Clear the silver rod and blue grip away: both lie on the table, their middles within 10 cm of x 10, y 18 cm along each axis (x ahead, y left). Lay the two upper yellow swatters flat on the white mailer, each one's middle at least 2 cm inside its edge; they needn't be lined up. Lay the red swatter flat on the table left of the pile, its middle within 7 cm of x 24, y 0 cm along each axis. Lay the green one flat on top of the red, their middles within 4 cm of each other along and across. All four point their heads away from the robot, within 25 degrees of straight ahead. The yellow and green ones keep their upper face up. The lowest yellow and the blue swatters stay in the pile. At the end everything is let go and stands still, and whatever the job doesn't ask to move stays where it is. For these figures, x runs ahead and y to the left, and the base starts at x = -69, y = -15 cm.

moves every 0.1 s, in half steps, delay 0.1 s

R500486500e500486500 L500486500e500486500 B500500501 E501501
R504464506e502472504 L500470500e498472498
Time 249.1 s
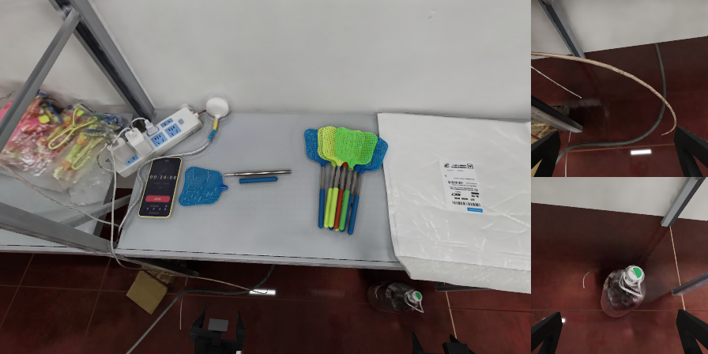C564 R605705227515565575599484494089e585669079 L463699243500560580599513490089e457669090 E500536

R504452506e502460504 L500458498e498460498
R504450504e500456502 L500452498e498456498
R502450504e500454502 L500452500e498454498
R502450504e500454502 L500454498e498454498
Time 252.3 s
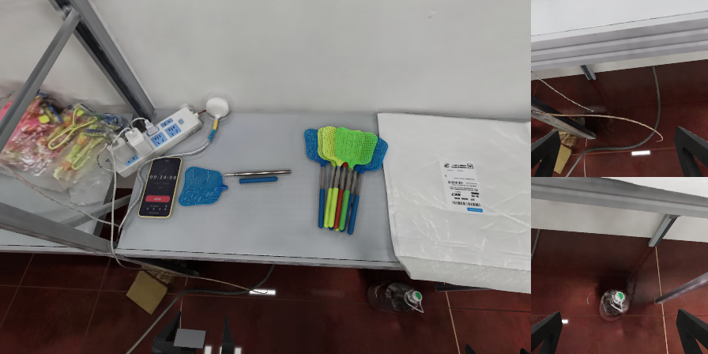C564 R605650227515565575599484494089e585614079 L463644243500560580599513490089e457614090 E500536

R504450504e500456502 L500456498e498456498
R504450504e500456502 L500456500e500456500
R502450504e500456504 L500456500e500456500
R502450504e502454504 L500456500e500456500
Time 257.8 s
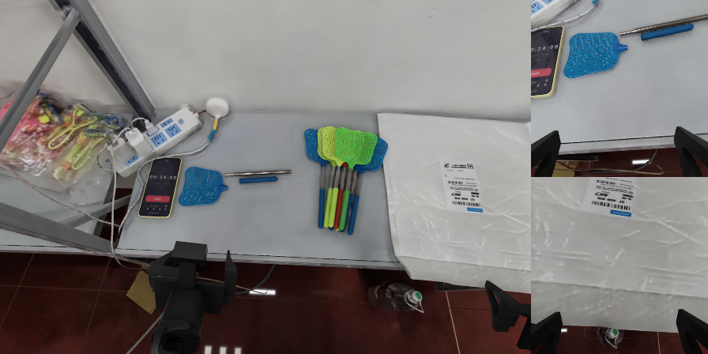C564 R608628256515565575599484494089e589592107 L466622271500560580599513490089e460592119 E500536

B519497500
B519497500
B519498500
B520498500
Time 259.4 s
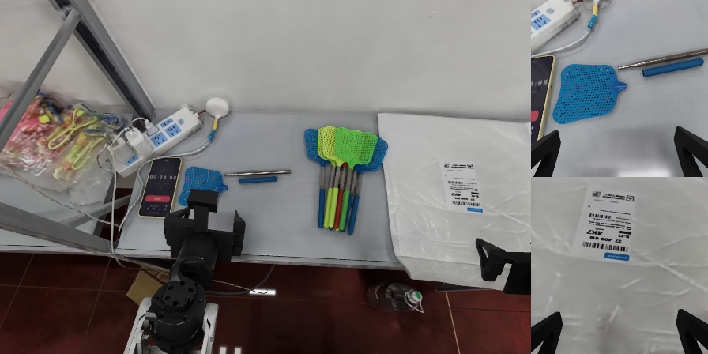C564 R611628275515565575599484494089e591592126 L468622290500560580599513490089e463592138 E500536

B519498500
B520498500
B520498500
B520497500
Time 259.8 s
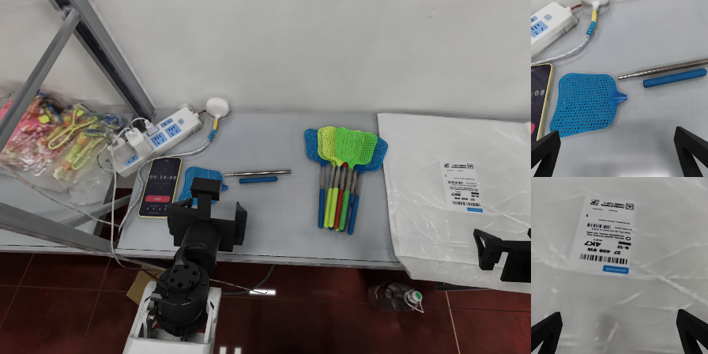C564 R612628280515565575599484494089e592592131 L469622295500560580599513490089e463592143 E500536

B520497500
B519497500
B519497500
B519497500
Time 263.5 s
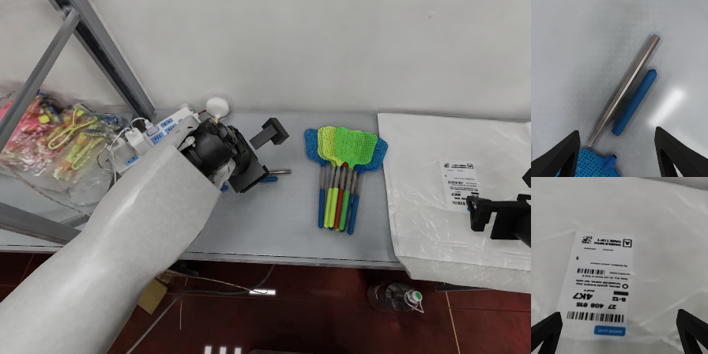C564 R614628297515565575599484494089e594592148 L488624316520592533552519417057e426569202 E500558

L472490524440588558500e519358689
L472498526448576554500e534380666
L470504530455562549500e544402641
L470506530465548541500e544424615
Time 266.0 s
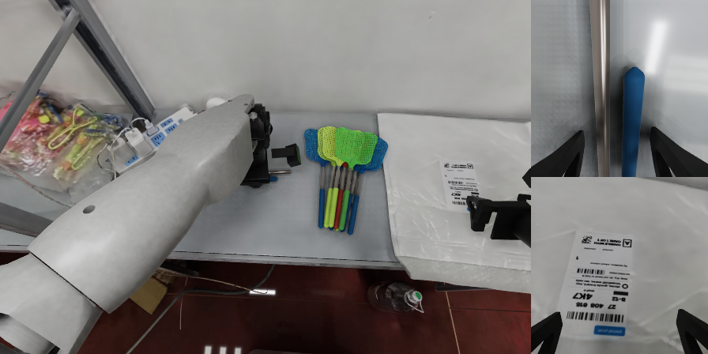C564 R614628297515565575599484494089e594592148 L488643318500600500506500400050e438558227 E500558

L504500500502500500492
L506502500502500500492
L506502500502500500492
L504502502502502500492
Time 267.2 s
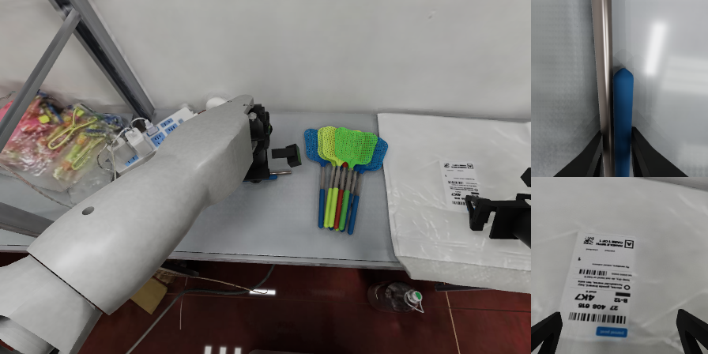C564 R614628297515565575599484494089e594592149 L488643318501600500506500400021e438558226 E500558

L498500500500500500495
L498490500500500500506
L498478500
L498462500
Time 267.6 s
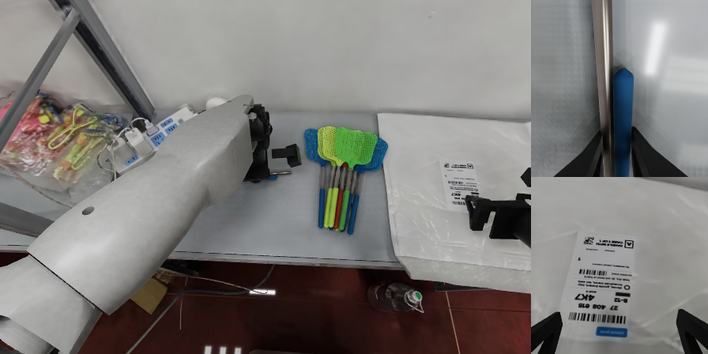C564 R614628297515565575599484494089e594592149 L488643318501600500506500400021e438558226 E500558

L500446502
L494450504
L493452511
L495468508
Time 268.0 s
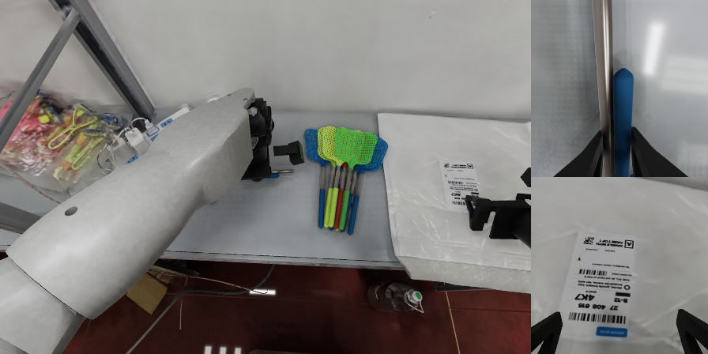C564 R614628297515565575599484494089e594592149 L489638317501600500506500400021e435557226 E500558

L496480506
L498486504
L498486504
L498488504
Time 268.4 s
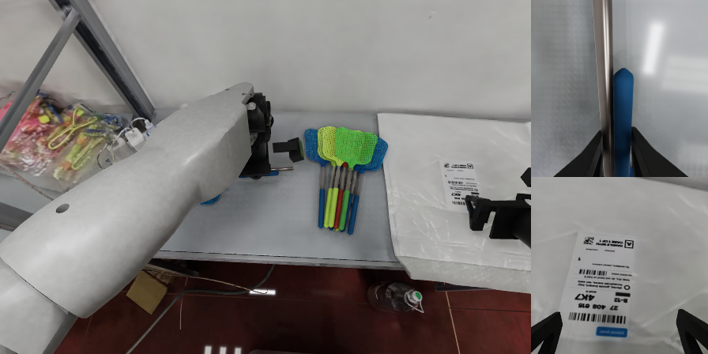C564 R614628297515565575599484494089e594592149 L489636317501600500506500400021e434556226 E500558

L498490504
L498494502
hold
hold
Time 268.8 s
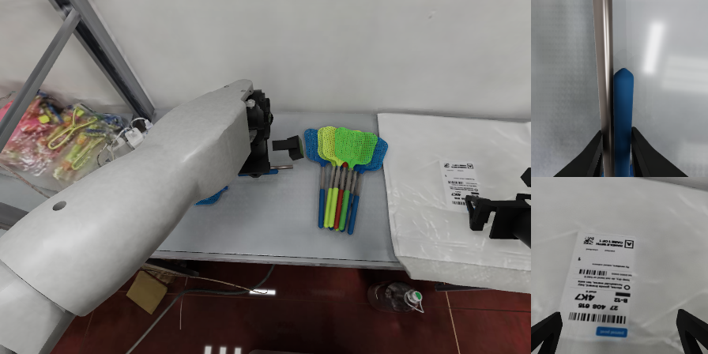C564 R614628297515565575599484494089e594592149 L488635317501600500506500400021e433555226 E500558

hold
L493498482
L484498467
L464502436
L450510407
L433514394
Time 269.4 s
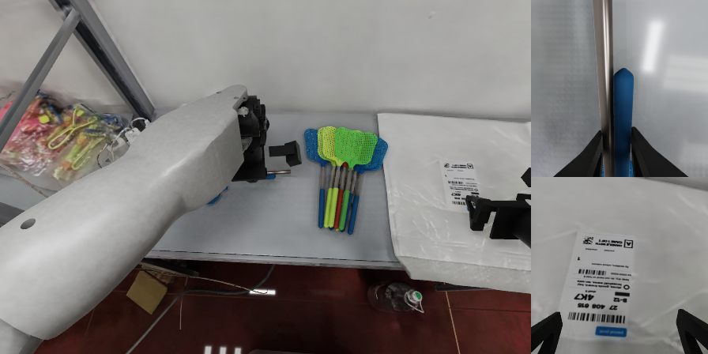C564 R614628297515565575599484494089e594592148 L486633311501600501505501400021e426555222 E500558

L421512399
L406508418500504502500
L397508433500510502500
L400516449498510502500e440480438
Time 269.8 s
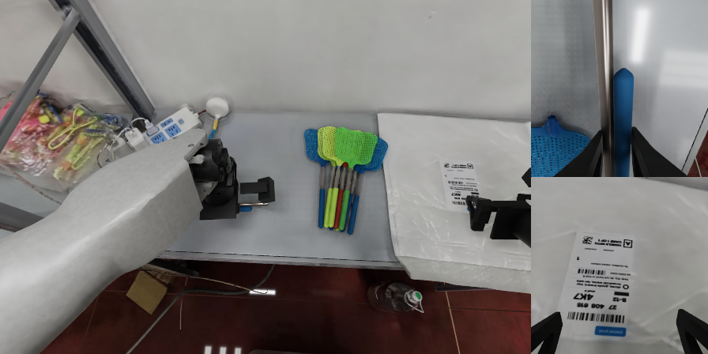C564 R614628297515565575599484494089e594592148 L471635293501600501503501400021e410553208 E500558

L409524460498508502500e456484449
L446536472
L481544479
L501540488
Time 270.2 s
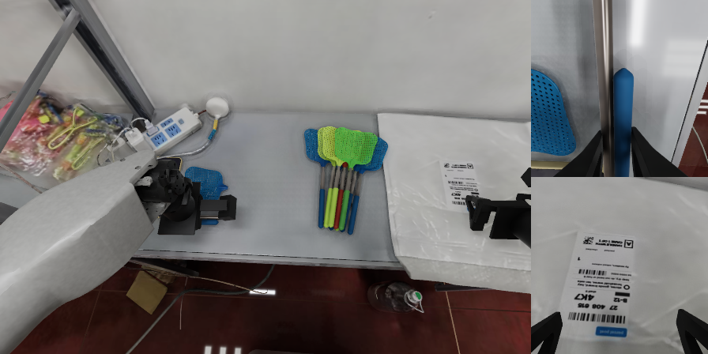C564 R614628297515565575599484494089e594592148 L455638288499600501499501400021e401550200 E500558

L507532491
L506516494500500498514
L504508496500500498510
L504504494498500498505
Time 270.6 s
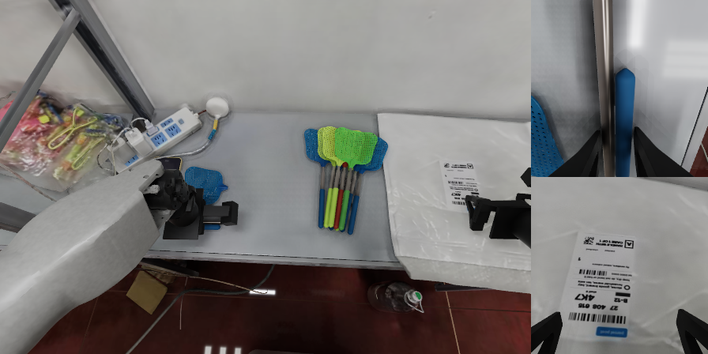C564 R614628297515565575599484494089e594592149 L455643288500600501498501400029e403552199 E500558

L502502494
L502502496
L502502496
L500502496
L502502496
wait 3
R498496500496490498500 L500478498
R494496502492478495500 L500458500
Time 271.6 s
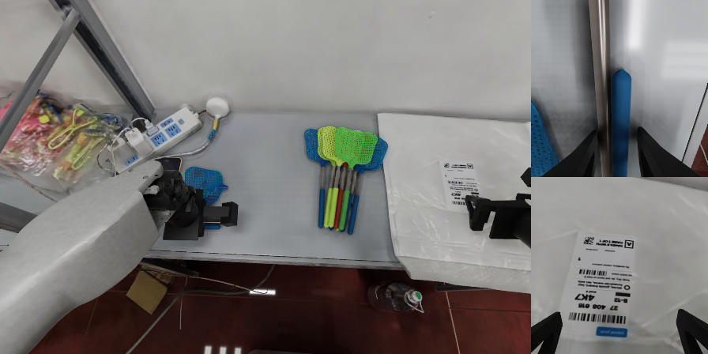C564 R613628297514565575599484495089e596592149 L455643287500600501498501400031e403552199 E500558

R495490508483458489492 L514440505502510502500
R501484516479446485492 L523430517504518502500
R503480520471430480489e691434567 L563440538508540501500
R499478520464414476493e713406596 L595462548508558503500
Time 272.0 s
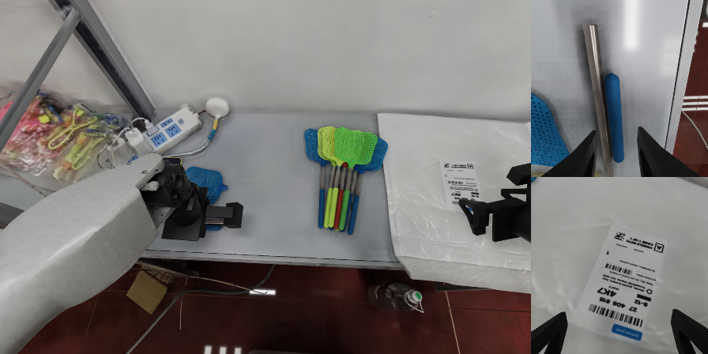C564 R609628298498571570596482520079e611589152 L459635287499600500488500401031e402550201 E500558

R495480518458400473489e721378626 L621474548508566503495
R497480518452388469493e717356654 L634476549506568500495
R507480518448376465489e698338681 L624472554508568501494
R519476517443368462493e668330701 L616472556508566503500
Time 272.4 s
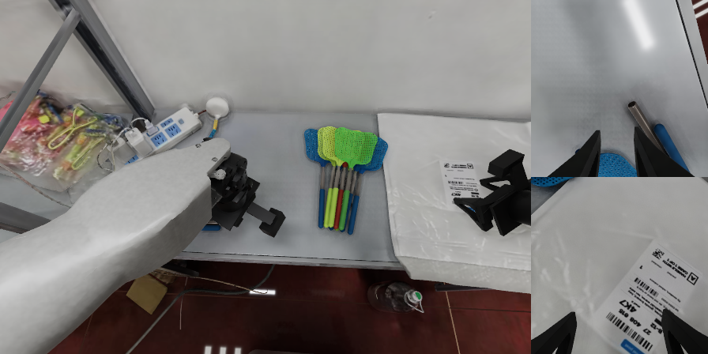C564 R601627301480579557582481555065e630581163 L482633293499600504443502418025e412551213 E500558

R529480512443372460489e631340698 L620472554508566503500
R540484503443380460493e605350685 L575476537506538502500
R546486499443380458500e576358685 L576476535506538500500
R558484498445388458500e558370673 L540486525504526502500
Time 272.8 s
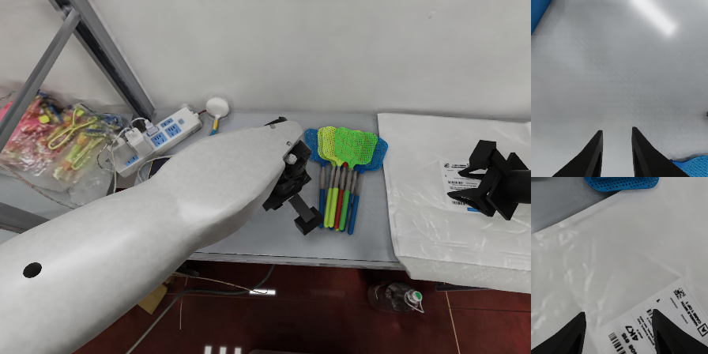C564 R596626304469585542559483579052e640572176 L501630300499600508418504443023e424552224 E500558

R560480504457376451494e540376668 L562484534506538504500
R557478510466364444494e523384661 L597480539506556502500
R551478517480354439491e512394648 L624472550508568501495e590490558
R545478521494346436495e503404632 L632466551508568501495e596486558
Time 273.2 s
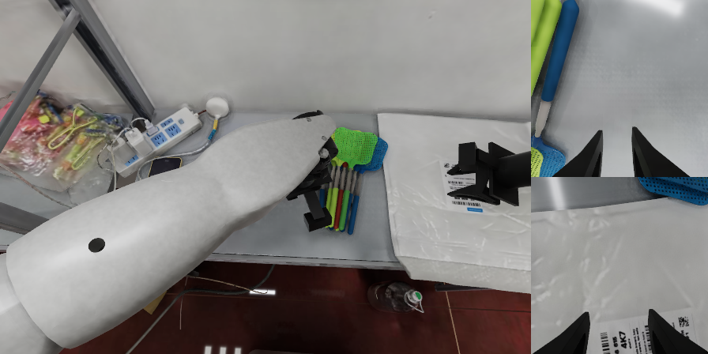C564 R593627305466592518519488597044e644563192 L514630305499600510403502477021e434551231 E500558

R542480527504342436492e500414614 L619474544508562501494
R536480534512342437495e495424599 L605476543508556503500
R525480538518348443492e493436581 L572490535506538502500
R511482539521358451495e492446565 L542500533504522502500
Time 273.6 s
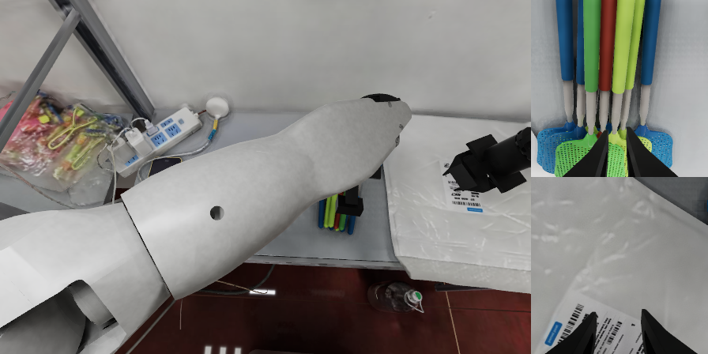C564 R595627307482598504454488588034e644554205 L539627311504599513402502520014e451548240 E500558

R496486534519376461493e493456549 L514512523502508502500e526470526
R486488531516396471500e497464538 L501516516e516468523
R486488523511430481495 L499496518
R489486519509462489500 L500480524
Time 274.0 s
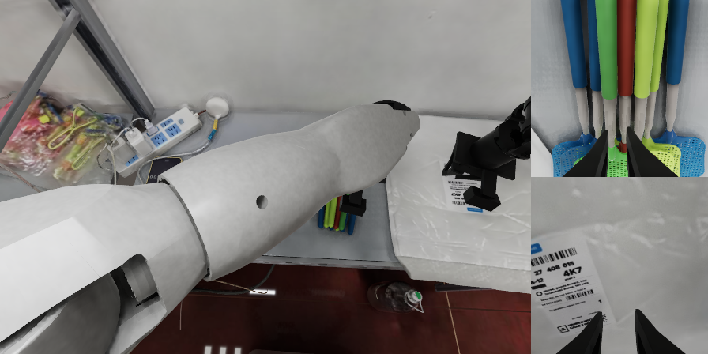C564 R596628311501600509405498532025e644548212 L542633313504599512404501527014e457545244 E500558

R491488513508478495500 L501482516
R494494504504484496500e509474513 L499490508e499478512
R498496502500492498500e507476512 L497492508e497480512
R505486510 L497486514
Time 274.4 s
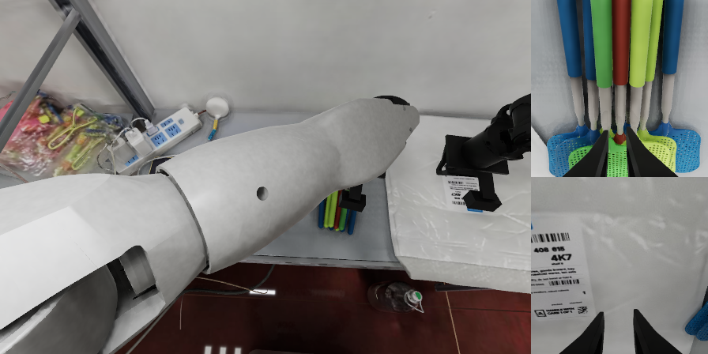C564 R593628312502599512401500516023e644545214 L542632314504599513404501526014e457544245 E500558

R505482512 L501486510
R504492504
hold
hold
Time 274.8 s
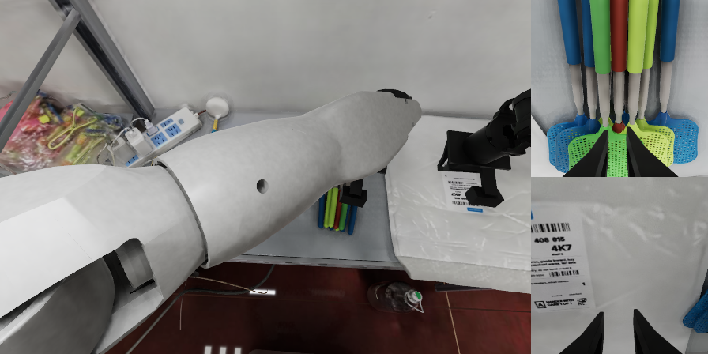C564 R593626314502599514401500516023e644544215 L542630316504599514404500526014e457543246 E500558

hold
hold
hold
hold
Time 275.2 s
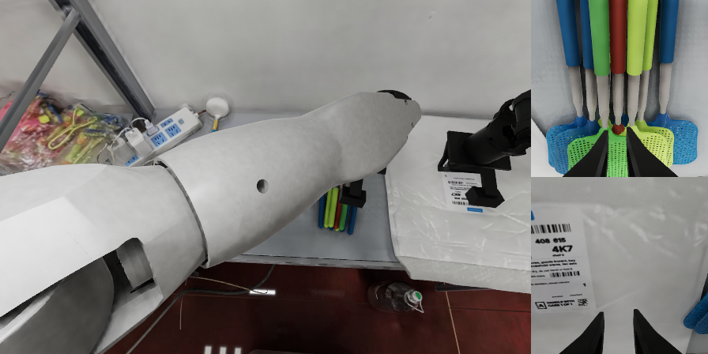C564 R593626314502599513401500516023e644544215 L542630316504599514403500526014e457542246 E500558

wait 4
L504498494
L507498489500502500500
L509500485
L507500485
L505500488
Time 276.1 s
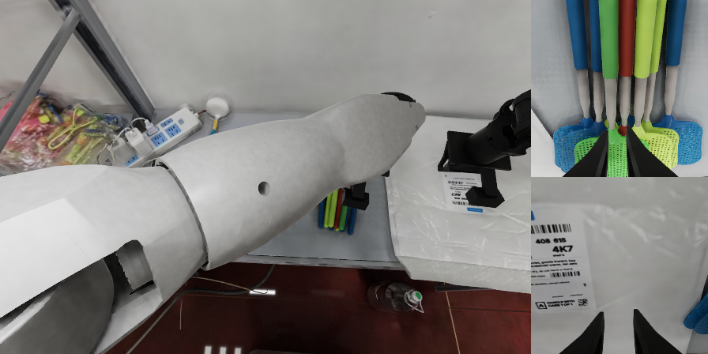C564 R593626314502599513401500516023e644544215 L543630314505599514404501527014e457542246 E500558

L507500485500502500500
L505502486
L501502490
L498502494
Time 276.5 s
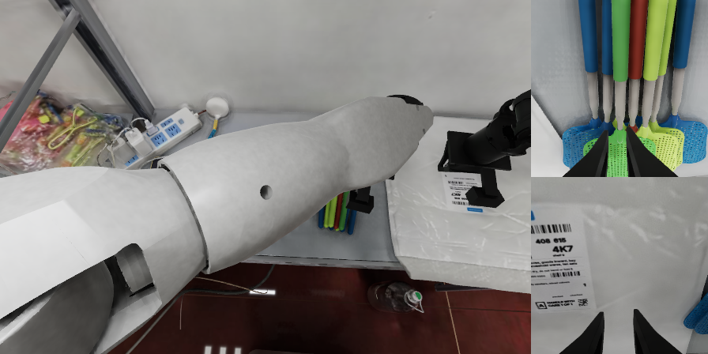C564 R593626314502599513401500516023e644544215 L545629313505599515404501528014e457542246 E500558

L498504496
L498504496
L500502496
L500502496
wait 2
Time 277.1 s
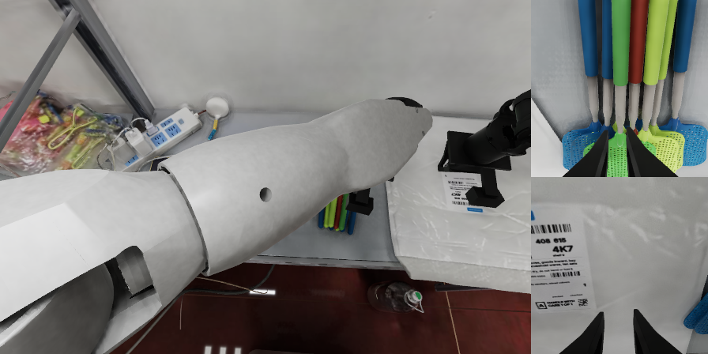C564 R593626314502599513401500516023e644544215 L545630312505599514404501528014e457543246 E500558

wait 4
L498514500498500502500
L498530502
L494540502
L504538498
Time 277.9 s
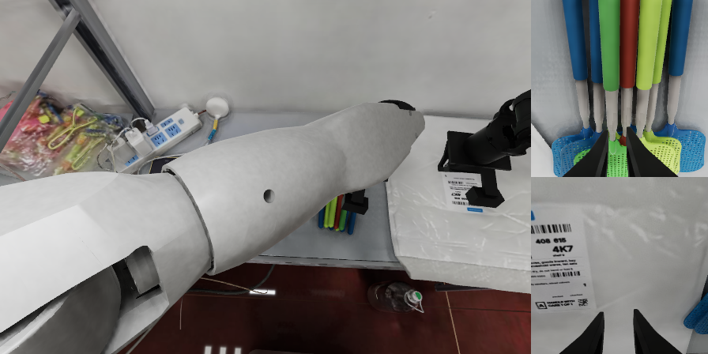C564 R593626314502599513401500516023e644544215 L543634313503599514404499527014e458544245 E500558

L506530500
L504522502
L502512502500502500486
L500510498500500498486
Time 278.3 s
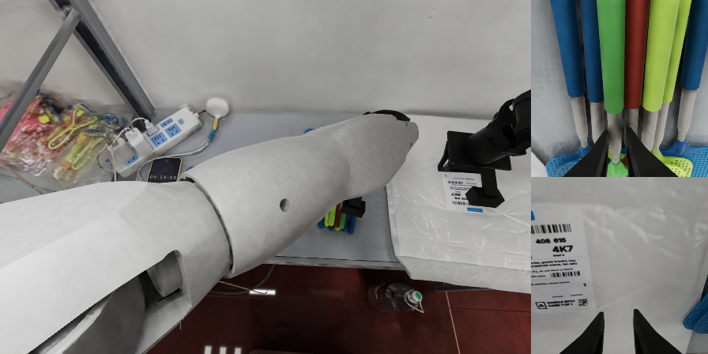C564 R593626314502599513401500516023e644544215 L544638314503599514404499528011e461545245 E500558

L497508492498500500493
L497508492498500500493
L499508492498500500493
L497496492
L498482494
L500462496
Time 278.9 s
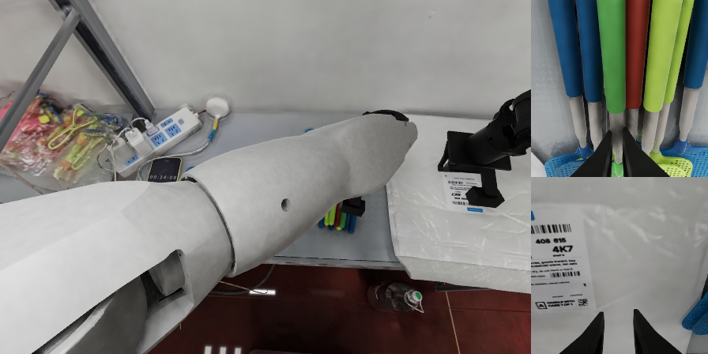C564 R593626314502599513401500516023e644544215 L544639314504599514404500528008e461545245 E500558

L502442500
L500444506
L501444518
L501462518
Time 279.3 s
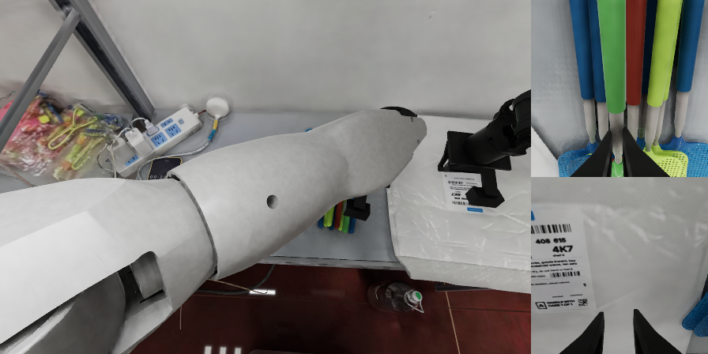C564 R593626314502599513401500516023e644544215 L544633311503599512404500528008e458544245 E500558

L503476512
L503484508
L503486508
L503486508
L503484508
L503486508
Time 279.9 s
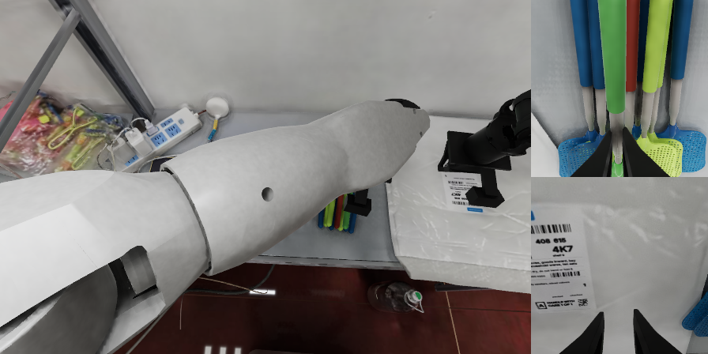C564 R593626314502599513401500516023e644544215 L544631312503599512404500528008e458543246 E500558

L503488508
L500492504
L500496502
hold
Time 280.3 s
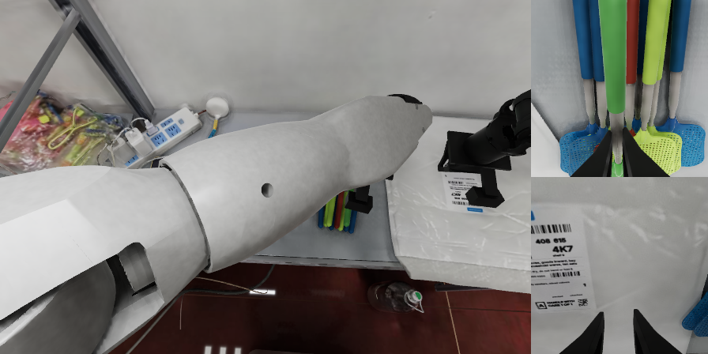C564 R593626314502599513401500516023e644544215 L544630313504599513404500528008e457542246 E500558

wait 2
L484498495500498500493
L467498490500494500493
R480498499 L433502483500486500493
R462498499e491488517 L406506476500482500493
R424500497e474492528 L381514464500480502493
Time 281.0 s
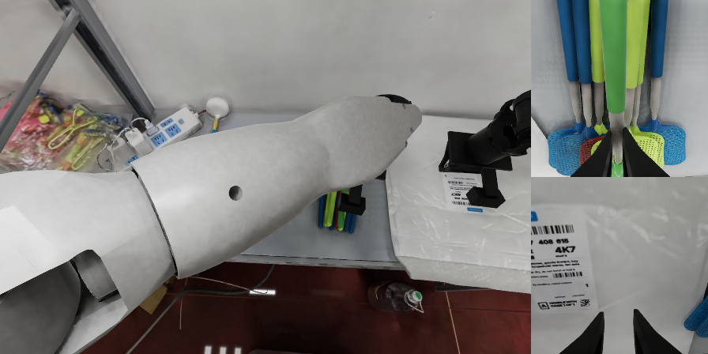C564 R593627313503599513401501517023e644544216 L537628311504599514403500523008e450542244 E500558

R388492502502500502500 L367514461498476502493
R356486504504500504494 L367512459498476500493
R343492497502500504494 L365508464500476500493
R345498493500500502495 L367508461500476500493
